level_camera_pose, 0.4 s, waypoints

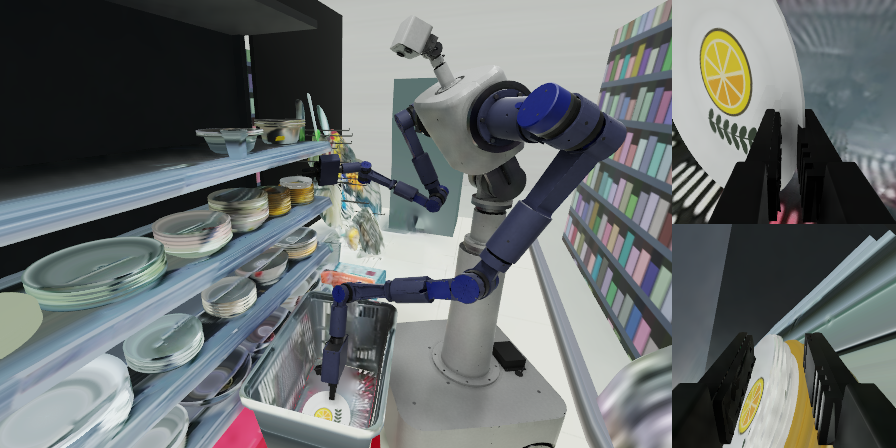R -135 279 1411, -96 6 -27, -10 85 52, 22. L -9 765 700, -8 94 -34, 20 35 92, 6. Camera 377, 0 34 94, 100 0 0
R466570603404506473490585552022 L498691425492594466520535592006

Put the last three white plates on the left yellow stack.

R466570603404506473491585551022 L498694424490592462525539589000
